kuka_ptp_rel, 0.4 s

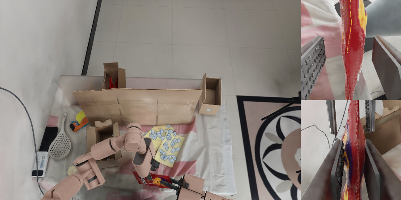R joints -120 91 90 -103 92 71 -89, 254 -22 213, 32 95 -4, 90 -32 -31, 17. L joints -128 -102 151 -96 -56 111 18, 280 41 228, -33 -23 -92, -92 27 27, 44. Camera 26 38 1398, 49 1 -87, 3 -100 0

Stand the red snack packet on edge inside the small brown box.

R: GRIP(14.1)
L: PTP_REL {A1 2.33, A2 0.31, A3 1.86, A4 0.42, A5 2.33, A6 -2.02, A7 0.77}
L: GRIP(38.9)
